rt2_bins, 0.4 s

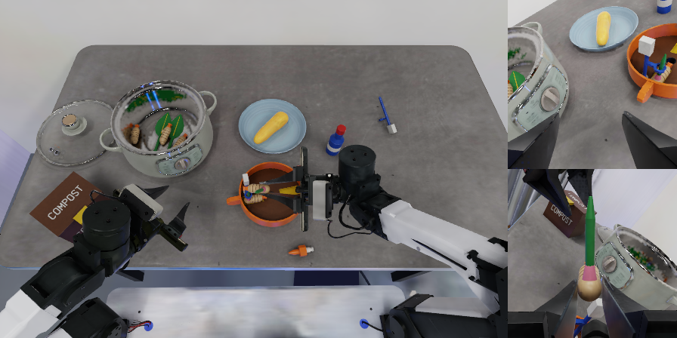R 256 -25 174, 12 97 -22, 86 0 51, 19. L 239 162 170, 76 -41 -50, -58 -77 -25, 53. Camera -3 3 739, 47 0 -88, -2 -100 0

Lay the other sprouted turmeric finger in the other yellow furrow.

0 128 128 128 128 128 128 255 133 103 135 137 137 72 99
